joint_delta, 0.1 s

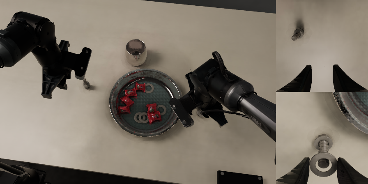R joints 34 98 -58 -14 57 -84, 269 -173 89, 14 -19 -97, 82 58 0, 35. L joints -6 92 -64 -2 68 80, 274 228 132, -1 0 -100, -100 4 1, 27. Camera -13 -19 741, 42 6 -91, 13 -99 0

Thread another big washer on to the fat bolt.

R491509503496489495493 L500500500500500500499
